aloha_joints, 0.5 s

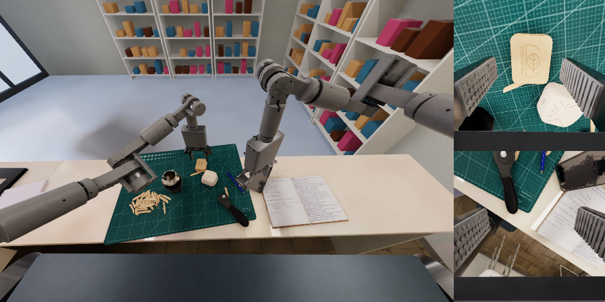R joints -13 81 38 -103 80 109 61, 334 -93 217, -1 1 -100, 62 -78 -1, 81. L joints 21 105 -69 -53 -32 107 -48, 555 138 64, -1 -1 -100, -4 -100 1, 65. Torso joints 343. Base. Head 0 48. Camera 59 2 671, 67 0 -74, 0 -100 1
[0.365, 1.839, -1.202, -0.933, -0.558, 1.875, -0.846, 0.81, -0.227, 1.406, 0.669, -1.804, 1.404, 1.895, 1.057, 1.00, 0.343, 0.000, 0.000, 0.000, 0.000, 0.837]

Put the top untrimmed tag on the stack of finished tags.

[0.369, 1.821, -1.141, -0.932, -0.612, 1.847, -0.868, 0.81, -0.227, 1.406, 0.669, -1.804, 1.404, 1.895, 1.057, 1.00, 0.343, 0.000, 0.000, 0.000, 0.000, 0.837]
